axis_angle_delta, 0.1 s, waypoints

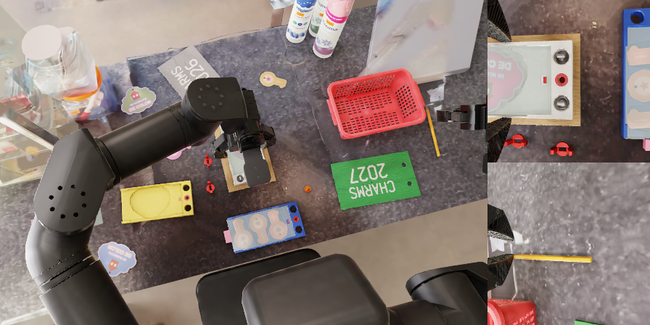R 389 -541 52, 40 -6 -91, 15 99 0, 19. L 421 -12 45, 0 0 -100, 1 100 0, 88. Camera 166 54 931, 25 -6 -97, -25 -97 0

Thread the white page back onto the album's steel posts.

right position: 0.0 0.0 0.0; rotation: -0.46 0.28 -0.84 0.4; gripper: 1.8
left position: 0.0 0.0 -1.4; rotation: 0.66 0.69 0.31 0.8; gripper: 7.0
